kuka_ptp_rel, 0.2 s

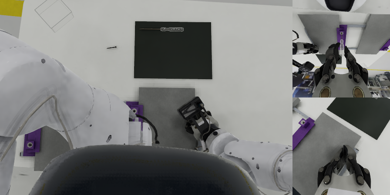R joints -24 -43 -37 -101 -14 29 -14, 336 -117 43, 57 48 -66, 65 -76 1, 0. L joints -37 -101 54 -120 55 -21 -14, 210 45 167, -1 -2 -100, -11 99 -2, 12. Camera 183 0 1062, 18 2 -98, 10 -100 0

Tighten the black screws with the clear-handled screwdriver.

L: PTP_REL {A1 -0.12, A2 -0.30, A3 0.20, A4 0.09, A5 14.62, A6 -2.09, A7 5.71}
L: GRIP(5.2)
